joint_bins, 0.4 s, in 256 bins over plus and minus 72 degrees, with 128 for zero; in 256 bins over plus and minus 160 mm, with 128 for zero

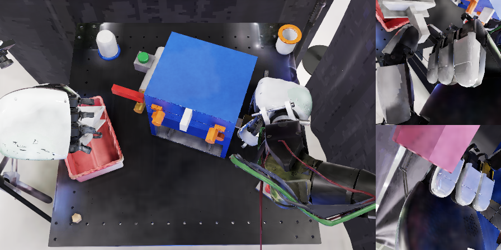R joints -28 -65 46 97 65 -124, 445 -134 54, 24 56 -79, -92 39 0, 23, tips 33 93 70, 33 45 76, 25 75 6, 39 75 -6, 52 74 -22. L joints 8 -35 56 111 -58 7, 382 174 173, 18 -10 -98, 5 -99 11, 11, tips 24 -85 65, 22 -47 69, 23 -72 9, 39 -70 -3, 56 -67 -12. Camera 149 -8 721, 40 -1 -92, 0 -100 1

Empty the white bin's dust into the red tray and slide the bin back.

128 128 128 128 128 128 0 128 128 128 128 128 128 128 128 128 128 128 128 128 128 128 156 139 115 99 131 187 0 128 128 128 128 128 128 128 128 128 128 128 128 128 128 128
